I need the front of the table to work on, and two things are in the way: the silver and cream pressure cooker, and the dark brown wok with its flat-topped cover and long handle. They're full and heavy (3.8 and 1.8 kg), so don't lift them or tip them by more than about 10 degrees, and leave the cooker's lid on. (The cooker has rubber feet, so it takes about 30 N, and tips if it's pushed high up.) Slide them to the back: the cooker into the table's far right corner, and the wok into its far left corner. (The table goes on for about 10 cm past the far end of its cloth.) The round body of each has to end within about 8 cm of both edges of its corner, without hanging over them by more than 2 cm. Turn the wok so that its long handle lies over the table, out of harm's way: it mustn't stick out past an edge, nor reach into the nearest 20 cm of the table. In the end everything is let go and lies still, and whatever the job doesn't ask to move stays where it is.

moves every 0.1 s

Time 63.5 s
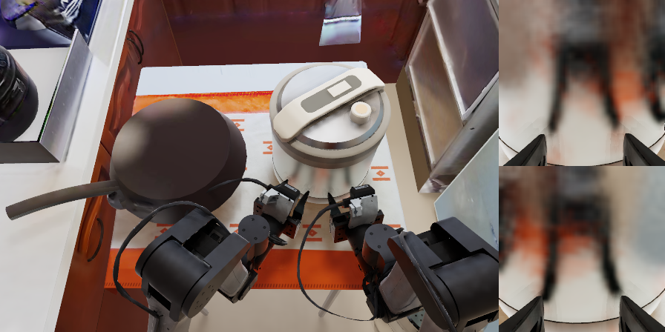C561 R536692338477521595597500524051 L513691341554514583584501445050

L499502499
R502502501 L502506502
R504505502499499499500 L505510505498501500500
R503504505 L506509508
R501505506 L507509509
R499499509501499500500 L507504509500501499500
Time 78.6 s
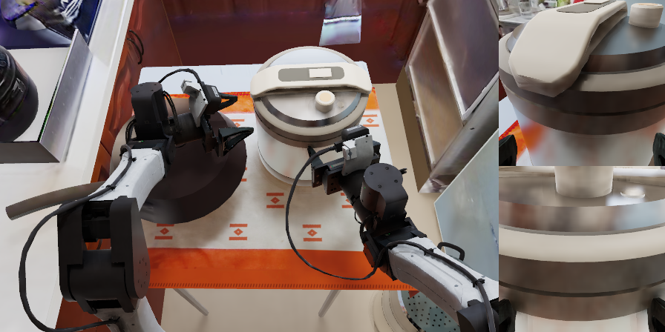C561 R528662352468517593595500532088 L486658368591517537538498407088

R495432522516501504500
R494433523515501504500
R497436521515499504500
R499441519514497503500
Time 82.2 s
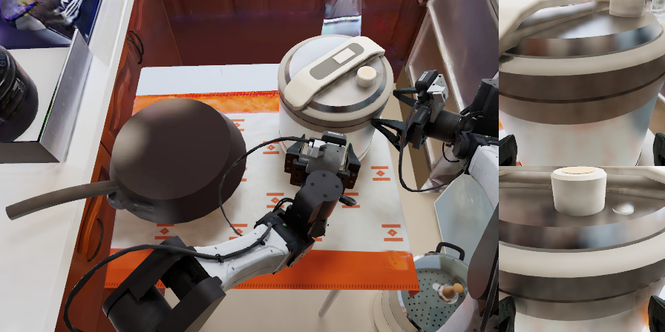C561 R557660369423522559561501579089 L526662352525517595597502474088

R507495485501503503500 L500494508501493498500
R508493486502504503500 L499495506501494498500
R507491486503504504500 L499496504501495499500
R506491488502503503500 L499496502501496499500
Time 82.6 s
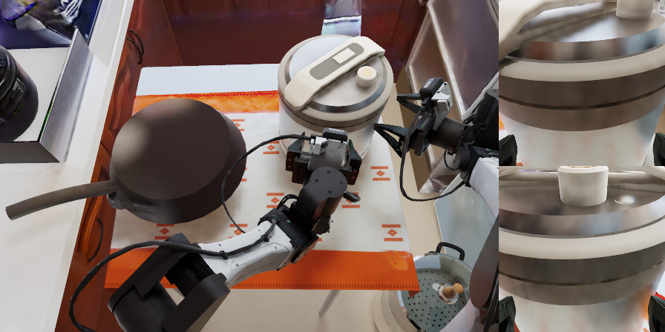C561 R558660366424519562564502577089 L526662354522517596597502477088

R505492491502502502500 L499495502502497498500
R504492493 L499494502502497498500
R503494492 L499494503502497498500
R503496492 L500493502502498498500
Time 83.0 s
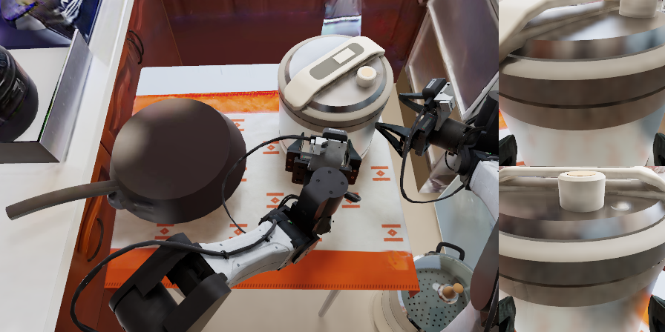C561 R559659366425517564565501576089 L526662354520517596598503479088

R503496492 L500494502502498498500
R502496493 L500495501
R501498495 L500497501
R499501496
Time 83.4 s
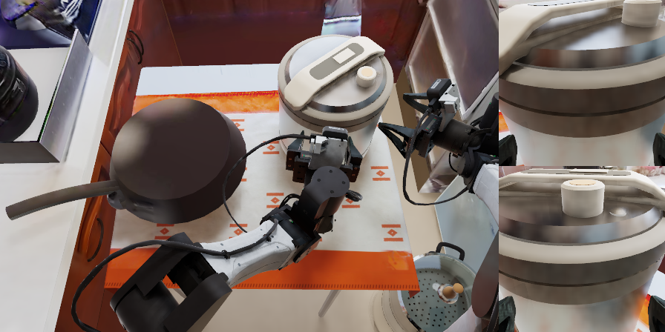C561 R560657365426517565566500575089 L526660354519515597598502480088

R498503498
R499503498
R499502499
R499502499
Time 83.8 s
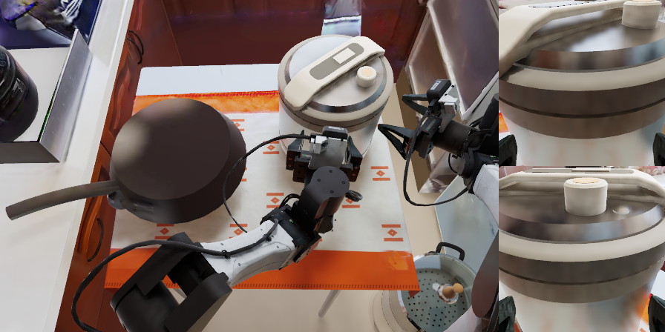C561 R559657365425517564565501576089 L526660354519515597598501481088

hold
hold
hold
L503504508
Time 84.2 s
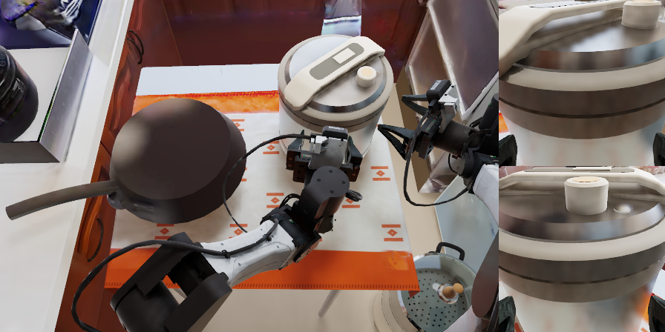C561 R559658364425517564565501576089 L526660354519515597598501481088

L507508516
L507508519
L504506517
L496498517500500499500
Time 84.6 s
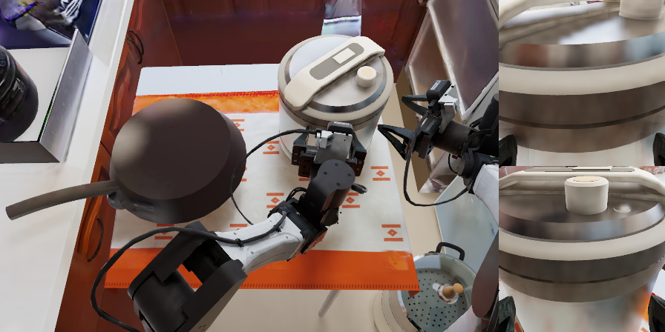C561 R559658364425517564565501576089 L529663359518515597598501481088

L492493517502499498500
L491480516505499495500
L491467517507498492500
L490466517508498491500
L490456521509497490500
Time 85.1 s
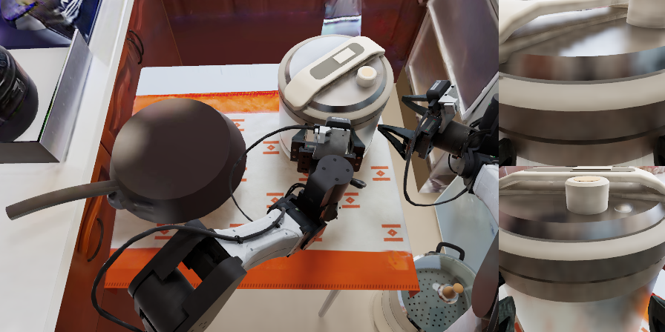C561 R559658364425517564565501576089 L528662360518515597598501482088

L489445525510497488500
L489443529508497488500
L489442532507497488500
L487444532508499488500
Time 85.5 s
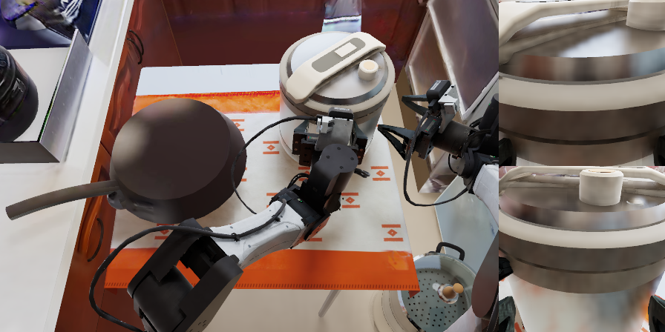C561 R559658364425517564565501576089 L529659363518517597598501482088

L484446530508500489500
L481451526510504490500
L477456523510506492500
L474458520511511494500
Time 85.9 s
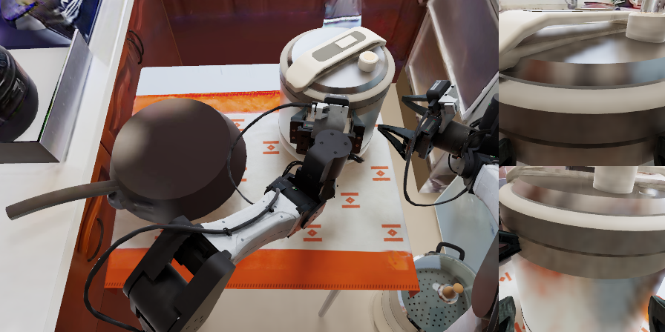C561 R559658364425517564565501576089 L529655367521517596598497479088

L472460518511514495500
L469462515512519497500
L470463513513522498500
L472464512514524499500
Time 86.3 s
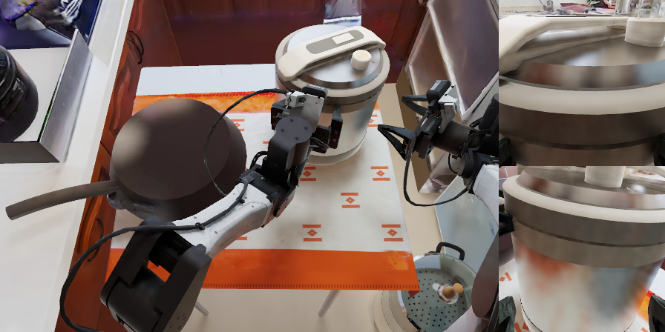C561 R559658364425517564565501576089 L521653371539517590592497461088

L475465511514525500500
L478467510514525500500
L482468509514526501500
L485470509514527502500
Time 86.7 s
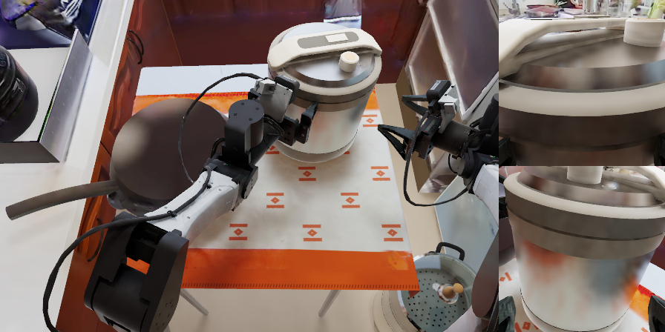C561 R559658364425517564565501576089 L512653375558517580581499441088

L490471510514528502500
L496471512514529502500
L501473513514530502500
R498500498500502500500 L503476512513530503500
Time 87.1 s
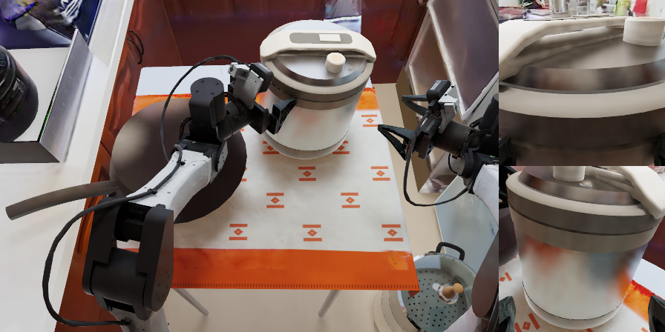C561 R559658364425517564565502576089 L504653381575517564565500424088

R495500496500505500500 L506479511512530503500
R487499496500511500500 L510488509509531503500
R480492498503516499500 L514495507507531504500
R471485502505518498500 L519501504505530503500
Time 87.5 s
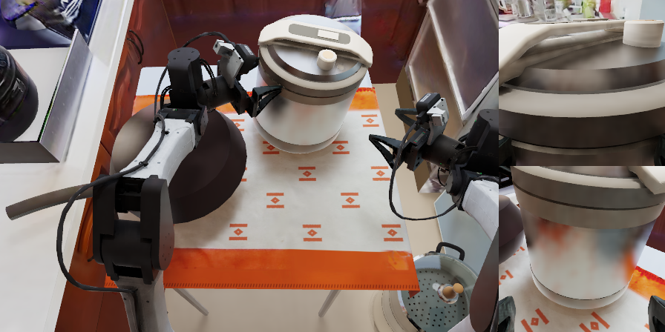C561 R554663361430520569571506570089 L499652390587517546546502411088

R470482507507520498500 L525507500503529503500
R474482510507523499500 L529508496503526502500
R477485511506525500500 L534508493502524502500
R479485512506525500500 L537509489502521502500
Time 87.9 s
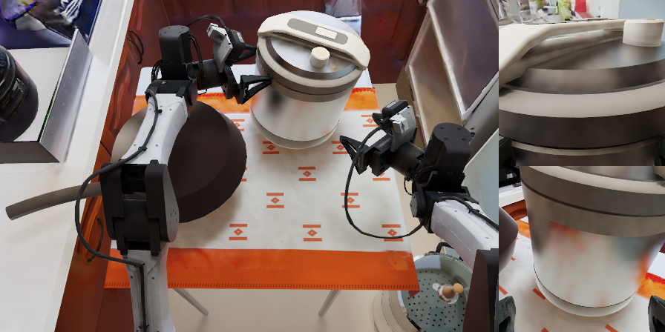C561 R541663360442521578581504559089 L497652396593517531531502405088

R480483513506526500500 L539510487502519501500
R482483513506526500500 L535514483502516501500
R482483511506526500500 L532518480502514500500
R483484511507526501500 L521522480500510501500
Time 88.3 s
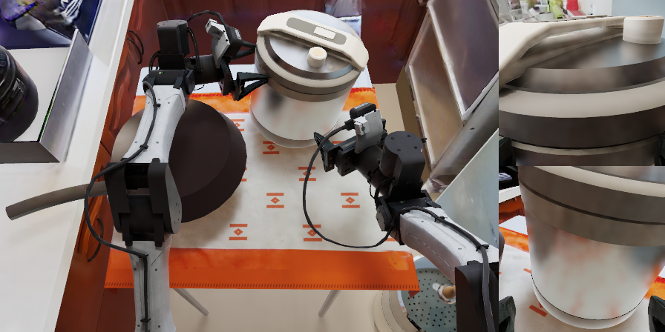C561 R530663362457522587590501544089 L495653397595518527527503404088

R484484511507526501500 L512525481499507501500
R486485512507526502500 L502523484497501501500
R488488513505525502500 L499516487497496502500
R493487515505521502500 L506504490499494503500
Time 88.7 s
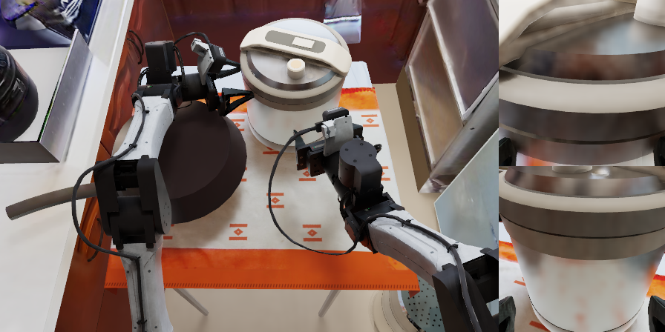C561 R522663362471522593595499530089 L487662394594519527529495404088

R495484515506519502500 L505488492503493504500
R497484514506517503500 L499484490503494503500
R494486512505514503500 L495484488502495502500
R495487510505512503500 L492485487502496501500
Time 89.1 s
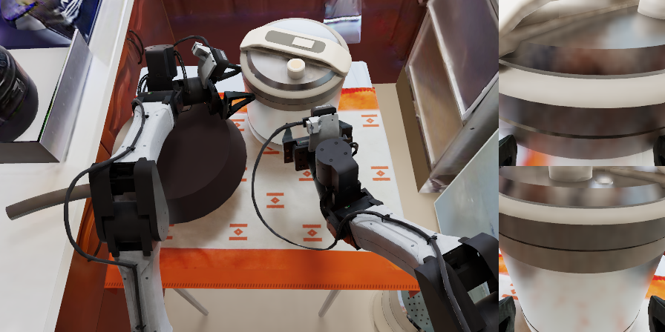C561 R518663365485520597599497516089 L487663393591523534536497407088

R496487510505510503500 L490484487502496500500
R498488510504508502500 L491484486502497498500
R497489510504506502500 L489483487503497497500
R496489509504505502500 L488483488503497497500
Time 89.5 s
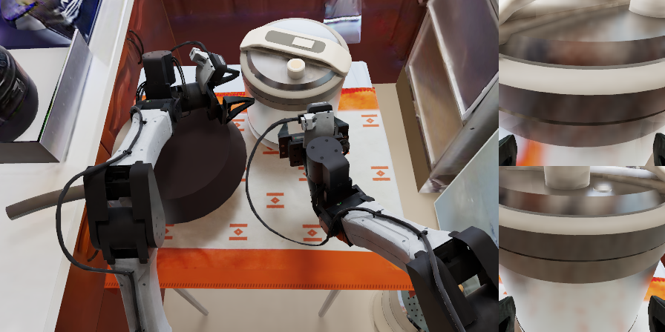C561 R518662367490519598599497511089 L486663390590522537538496408088

R496490507503504502500 L488483489504496497500
R496491505503504502500 L489482488504497496500
R498490505503503502500 L492482489504498497500
R498491504503503502500 L494481492504499497500
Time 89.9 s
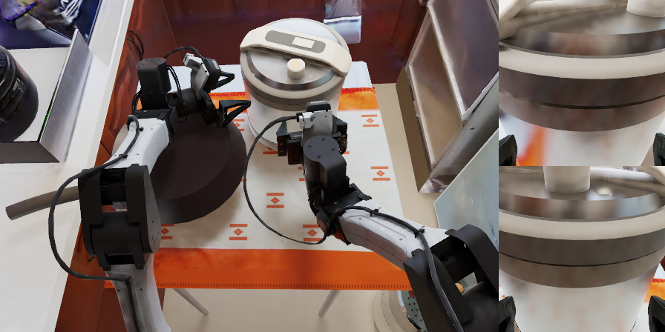C561 R517661368491518598600497509089 L484663389590519540541496409088

R497492504503502502500 L495482493503499498500
R497492504503502502500 L496484492
R497493504502502502500 L496485492
R499493502502501502500 L496486492
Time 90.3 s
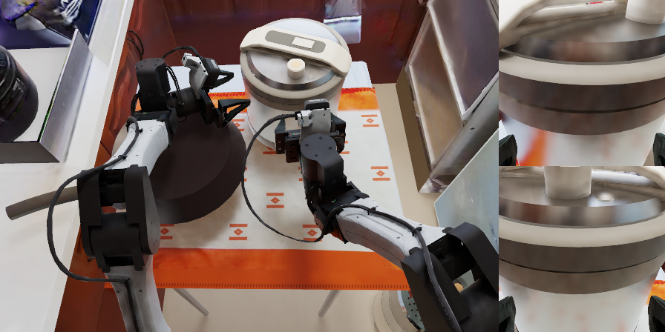C561 R517660368493517598600498508089 L483661388589518541542497409088

R500495501 L496487494
R500497500 L498492495
R500498500 L500499497
L501504498
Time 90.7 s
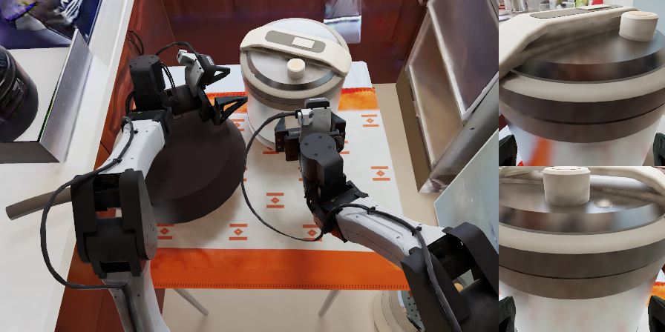C561 R517660369493516598600499507089 L482657387589517542543499410088

L501505499
L501503499
L501503499
L501503499
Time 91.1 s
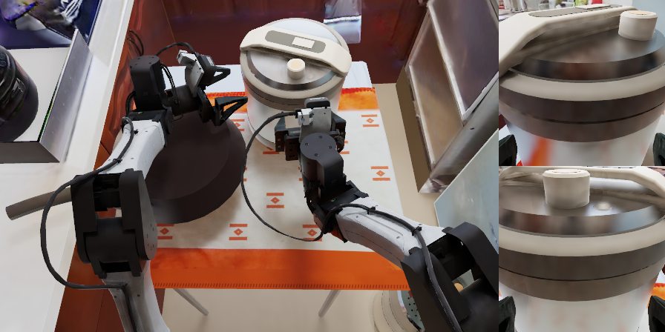C561 R517659369493516599600499507089 L482658387589517542543499410088

L501503499
L501503500
L501504500
L500503500
R499505509 L500503500
R497510518 L500503500
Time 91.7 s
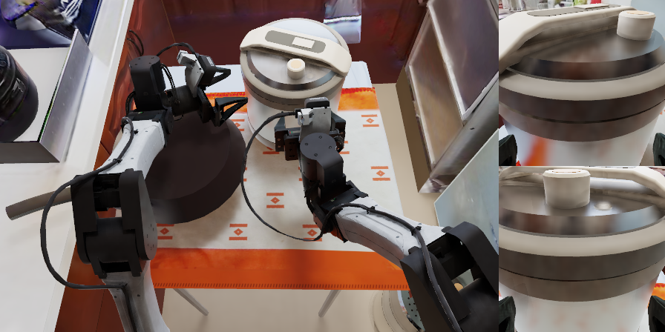C561 R516660370493516599600499507089 L482658387590517541542498409088

R497510522 L500503501
R498506520 L500503501
R504496516502501501500 L500502501
R507489515504502501500 L500502501
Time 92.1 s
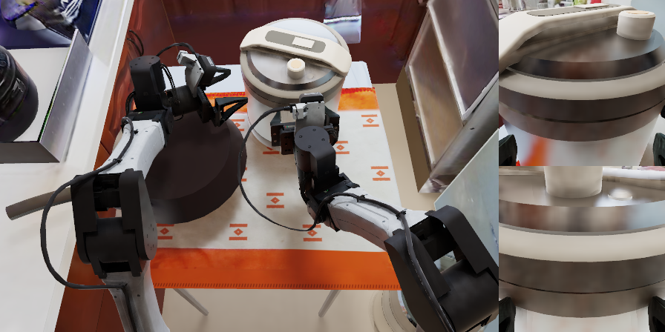C561 R515663374493517598600499507089 L482658387590517541542498409088

R508476514507502503500 L500502501
R510461517512503505500 L500502501
R510460517512503506500 L500502501
R511450520514503506500 L500502501
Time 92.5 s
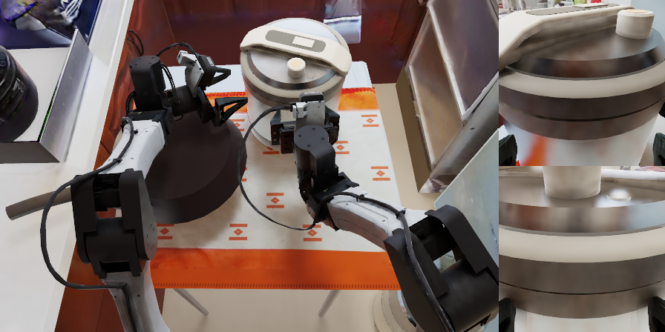C561 R515662375494516598600500507089 L482658387590517541542498409088

R512440523515503507500 L500502501
R511437527513503507500
R512437529512503507500
R514438528513501507500
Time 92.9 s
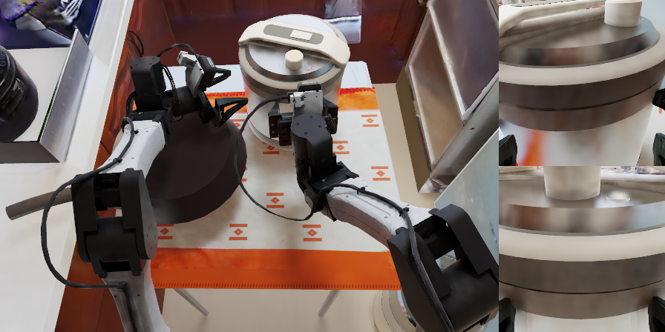C561 R514659378494519598600499507089 L482658387590517541542498409088

R517441526514499507500
R519446521514496506500
R519450518515493505500
R521452514515489503500
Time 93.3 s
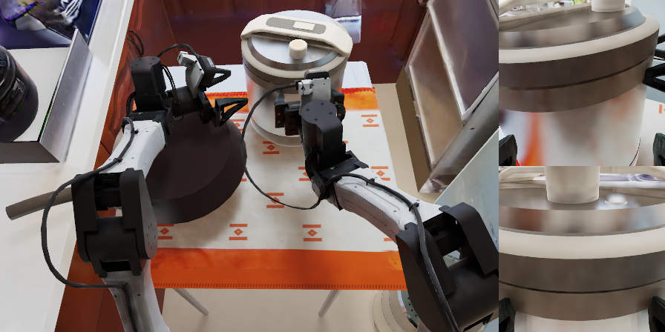C561 R517656381489519598599502511089 L482659387590517541542498409088

R522453512515486502500
R522456510515481499500
R521459507515478497500
R519462506515476496500
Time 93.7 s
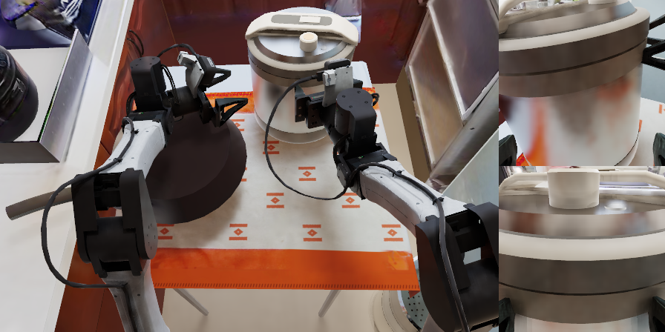C561 R523654384476517596597502524089 L482659387590517541542498409088

R516464505514474495500
R512466506514473495500
R509467509513472495500
R504468513513471495500
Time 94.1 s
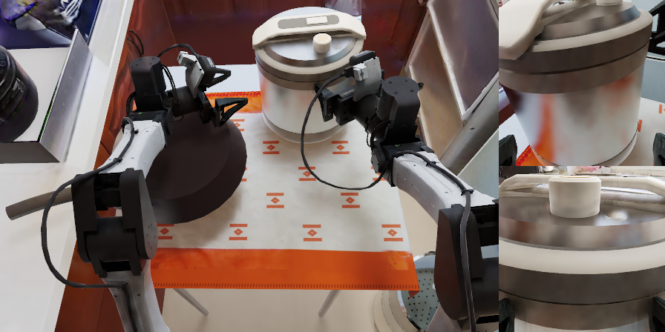C561 R534653387454517587588500547089 L482659387590517541542498409088

R502471514513471495500
R498477513511470495500
R495482512509470494500
R489490512507469495500
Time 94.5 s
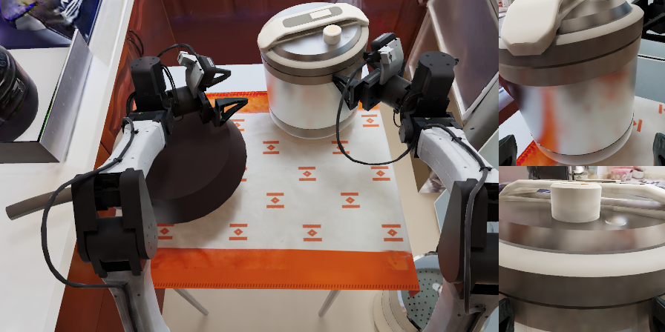C561 R542652393436517575576499565089 L482659387590517541542498409088

R484497511505468495500
R479502509504469496500 L492496502501498502500
R473506507503470496500 L483494504502495504500
R467507503502473497500 L469494506502492508500
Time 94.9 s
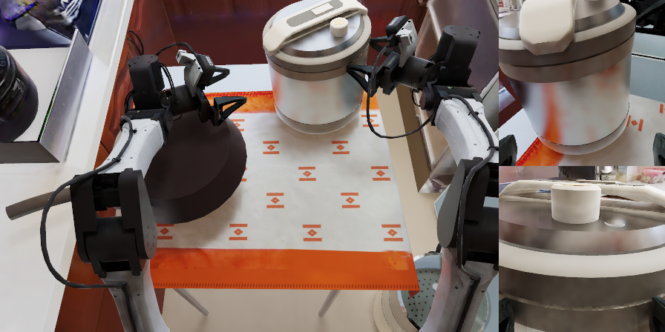C561 R547652400423517561562498579089 L480658387589518542543498410088

R462507501502476497500 L457495507503488512500
R458508497502479498500 L458495506503488512500
R456509494501481499500 L458495501502488514500
R454509493501482499500 L458493498502489515500
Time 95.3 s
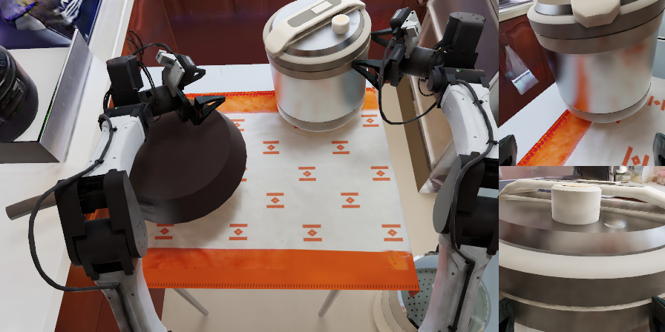C561 R549651403418518554554496584089 L467661390582527551553502415088

R453510493500483500500 L458489496503489516500
R455513491500484500500 L454486492504489517500
R457515488500486501500 L453487489503490518500
R458517487500486501500 L455488488503491518500
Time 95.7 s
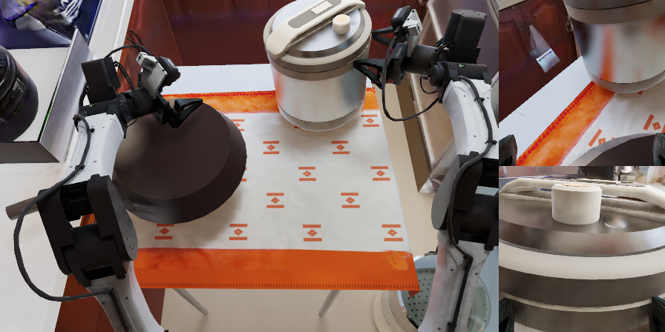C561 R550652403417519552552495585089 L453661390572537559560510421088

R465520486499489501500 L455489485501492519500
R470520486498491501500 L456492480500493519500
R473520486497493501500 L457491478499494519500
R477514489496497500500 L457491474498495520500
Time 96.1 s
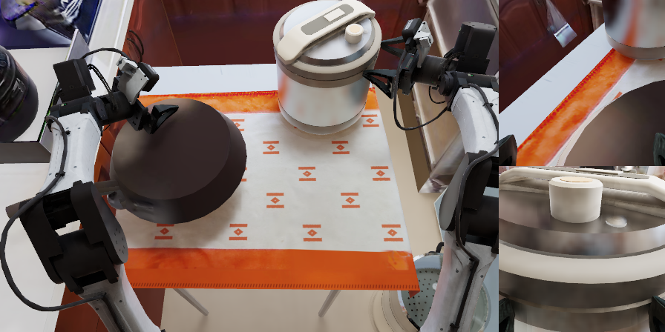C561 R556657400416518551551496586089 L439662386560549563564518425088

R483509491494501500500 L458491472497496520500
R489504494493505499500 L460492469497497519500
R489497493495505498500 L462493465495498519500
R492494490497504498500 L463494463494499519500
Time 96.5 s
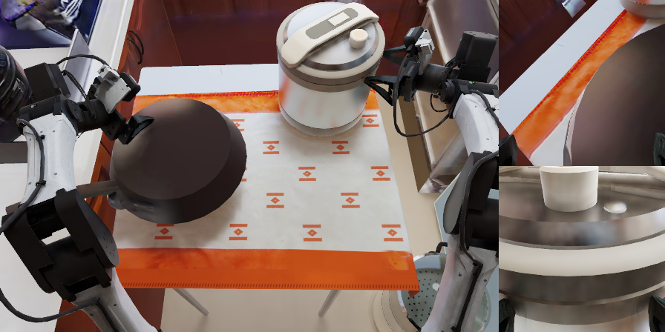C561 R557661398419521554556500583089 L426663379549560563563525427088

R495493487498502499500 L465492462494499518500
R500489481498503499500 L467492459493501518500
R507485475499505500500 L469492456492502517500
R511482472500507499500 L471491455492502517500
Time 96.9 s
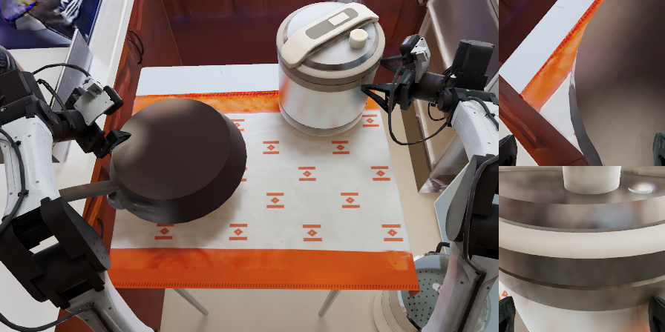C561 R555662393420524556558503581089 L414664370539571558560529425088

R513478469501509499500 L474492452491503516500
R517478469501511498500 L476492449490504515500
R517480468501511499500 L477492449489505514500
R516482467500512498500 L480492447488506513500
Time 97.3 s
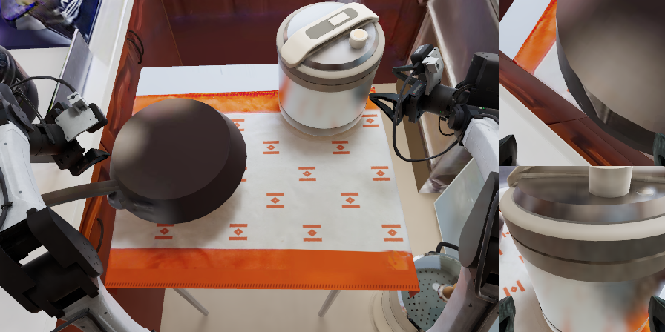C561 R558659385426525562565502576089 L406664360532579552555529422088

R515484466500513499500 L483493445488507512500
R514485466499514499500 L486493445488508511500
R511487476500510499500 L493491457491506508500
R510488480500509499500 L496492460491506507500
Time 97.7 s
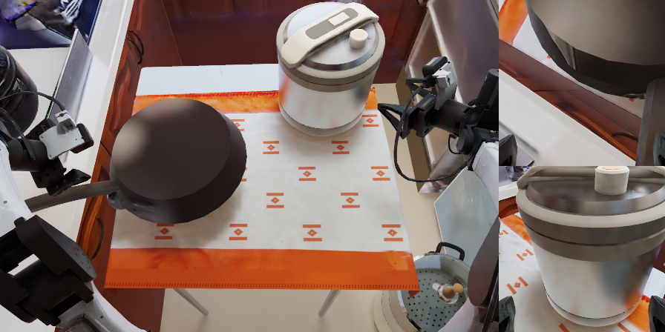C561 R561655375434526570573502568089 L399664348526587542549526417088

R509492481499509499500 L499492463492506506500
R509496478498509500500 L499492464492506506500
R509493480499508500500 L499492466493505505500
R508492484500507499500 L500492469493505504500
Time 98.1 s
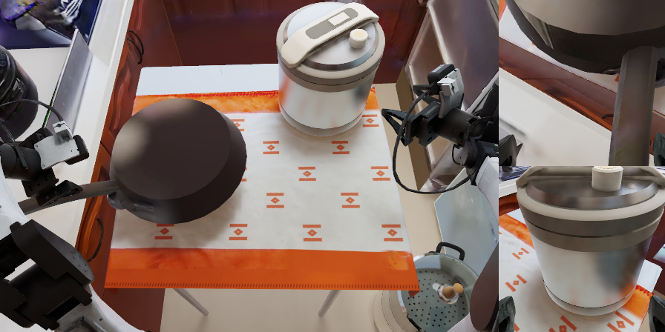C561 R563654369440527575578501562089 L397665341524591535543523413088

R506494488499505500500 L502492474495504503500
R505496488499505500500 L504494477495503503500
R505497488498504500500 L504495479496503503500
R505497486498505500500 L506497479496502502500
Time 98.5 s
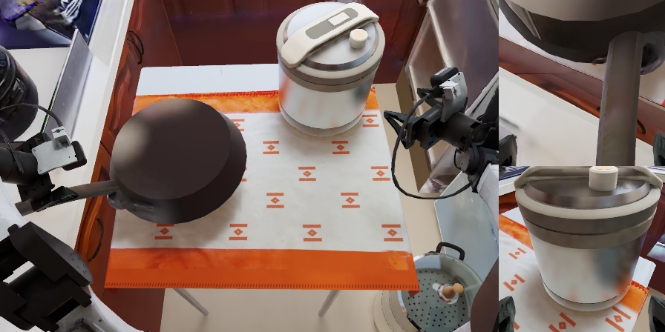C561 R564653367443528577581501559089 L396665338522592533540522411088

R506496486499505500500 L506500478495502501500
R505498485498505500500 L506502478495502501500
R505498488498504500500 L505500481495502501500
R504498491 L505498483496501501500
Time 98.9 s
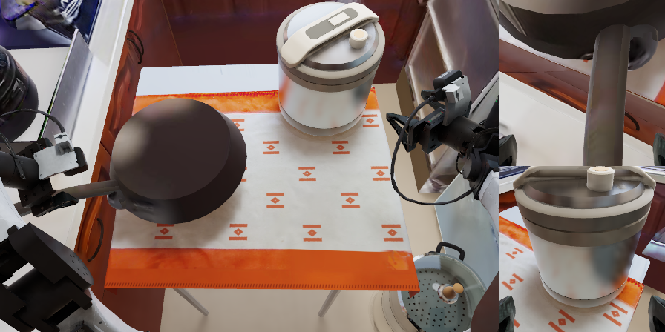C561 R565652365446528579583500556089 L396666336522593530539520410088

R503499493 L505496485497501501500
R503501493 L506495485
R502501493 L506495486
R502501493 L506495486
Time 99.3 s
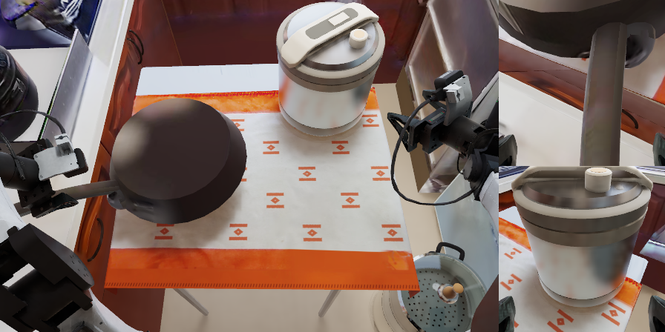C561 R565652365447528580583500556089 L396666335521593529538520410088

R502501493 L505495488
R501501495 L504498491
R500502497 L503501495
R499503499 L501503497
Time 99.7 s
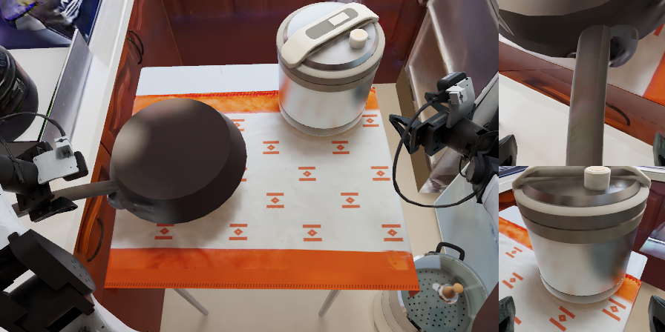C561 R566652363447529580584501555089 L397665332521594528538518409088

R499502500 L500502500
hold
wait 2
L503508502498499498494
L505515503496498497494
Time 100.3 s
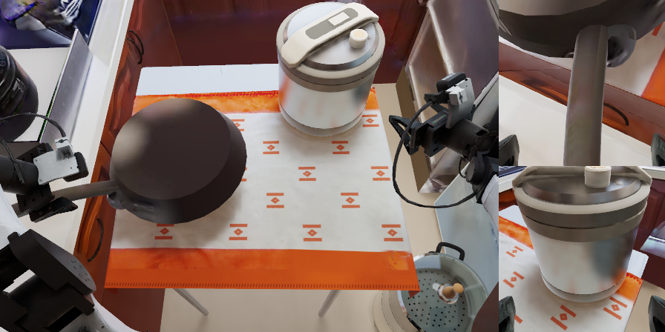C561 R566652363447529580584501555089 L398665331522594527538517409084

L508527506491498495484
L509537510487498493487
L513539504484494491479
L517536495482490490486
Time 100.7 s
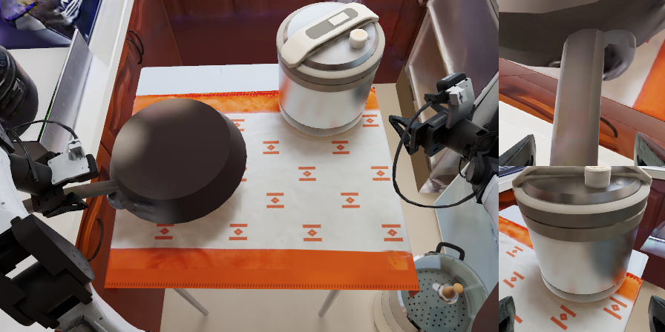C561 R566652363447529580584501555089 L400674332527595517540505409060

L520520482484484490487
L524511474484481490494
L528505469485478490491
L531497467486477490494
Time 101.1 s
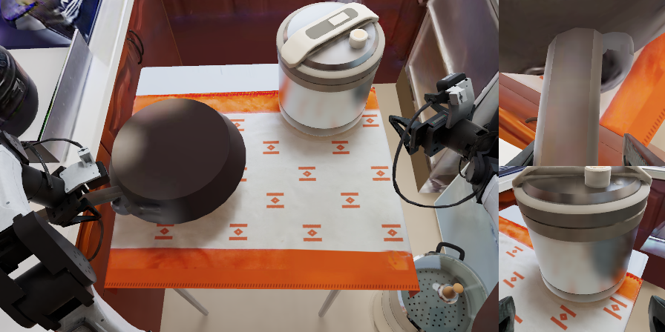C561 R566652363447529580584501555089 L406680325534594508554488417047

L533493469487476489491
L533493474489477489494
L528494482492482490500
L527494486493484490500
